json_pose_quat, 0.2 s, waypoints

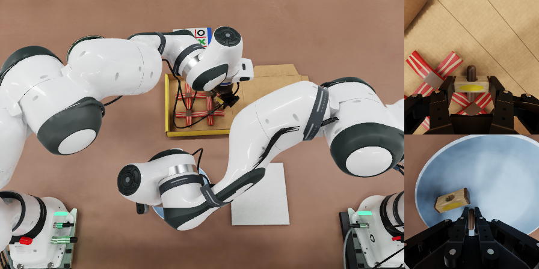R 67 81 19, 5 -30 -95, 99 16 0, 12. L 408 -35 34, -1 1 -100, -67 -74 -1, 52. Camera -108 16 1032, 36 1 -93, 0 -100 -1
{"right": {"position": [0.067, 0.081, 0.019], "rotation": [0.119, 0.642, 0.751, -0.100], "gripper": 0.012}, "left": {"position": [0.408, -0.035, 0.034], "rotation": [0.005, -0.933, 0.361, 0.006], "gripper": 0.052}}

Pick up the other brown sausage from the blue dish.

{"right": {"rotation": [0.119, 0.641, 0.752, -0.100], "gripper": 0.000}, "left": {"position": [0.409, -0.037, 0.033], "rotation": [0.002, -0.933, 0.361, 0.003], "gripper": 0.012}}
